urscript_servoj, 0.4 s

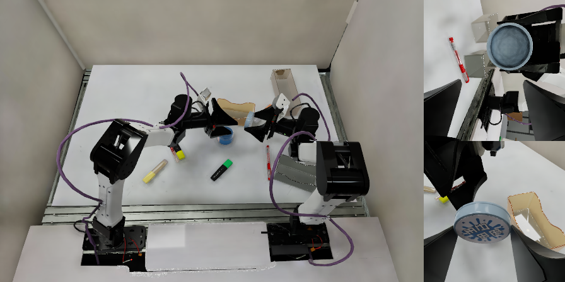R joints -3 94 34 59 -66 0, 359 -165 168, 44 90 -2, 90 -44 -2, 66. L joints -34 118 67 39 45 -69, 349 -91 155, 20 -97 -16, -18 -19 97, 80. Camera -179 -1 951, 51 -2 -86, -3 -100 1
servoj([-0.0449, 1.6396, 0.5851, 1.0305, -1.1568, 0.0024]) # right
rq_move(49) # right
servoj([-0.5965, 2.0555, 1.1616, 0.6812, 0.7804, -1.2094]) # left
rq_move(5) # left

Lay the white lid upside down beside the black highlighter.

rq_move(177) # right
servoj([-0.5937, 2.1387, 1.2047, 0.7888, 0.8866, -1.5801]) # left
rq_move(1) # left
